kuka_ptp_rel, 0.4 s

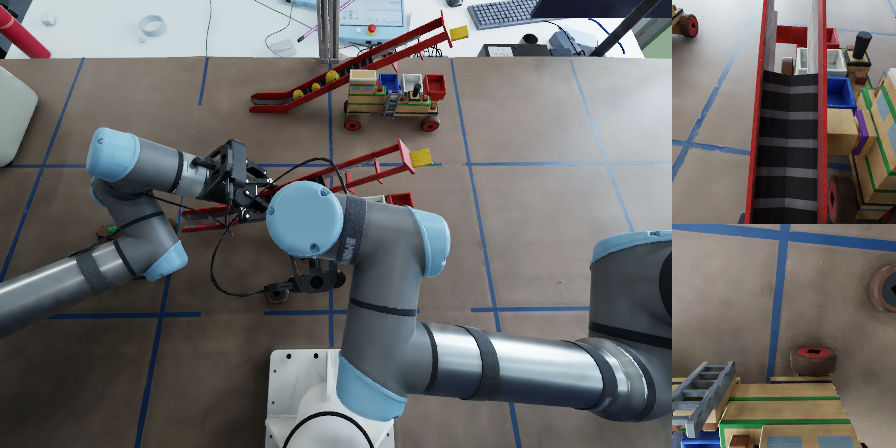R joints 16 -42 99 -99 87 -107, 359 29 141, 26 3 -97, -10 99 0, 64. L joints -36 -116 -82 -161 -120 -3, 444 112 113, 7 -68 -73, -100 -9 -1, 50. Camera 184 -5 699, 32 -2 -95, -3 -100 1

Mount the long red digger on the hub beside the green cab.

R: GRIP(23.3)
L: PTP_REL {A1 0.43, A2 0.34, A3 -0.06, A4 -0.82, A5 0.61, A6 -0.28}
L: GRIP(9.4)
